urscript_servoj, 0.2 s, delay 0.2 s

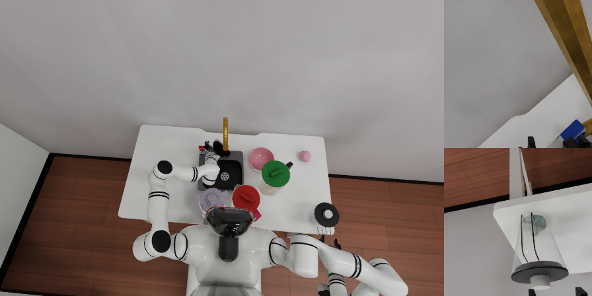R joints -14 53 -39 101 -86 -106 167, 61 -460 209, 80 -20 -57, 25 97 0, 51. L joints -78 -93 -15 -82 152 -65 -67, 520 103 178, 73 7 -68, -43 -73 -53, 56. Camera -23 16 1345, 42 2 -91, 5 -100 0
servoj([-0.2435, 0.9270, -0.6803, 1.7607, -1.5042, -1.8414, 2.9148]) # right
rq_move(46) # right
servoj([-1.3596, -1.6172, -0.2561, -1.4266, 2.6453, -1.1420, -1.1626]) # left
rq_move(25) # left

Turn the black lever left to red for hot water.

rq_move(42) # right
servoj([-1.0523, -1.3389, -0.3094, -1.6450, 2.9139, -0.8554, -1.3404]) # left
rq_move(24) # left
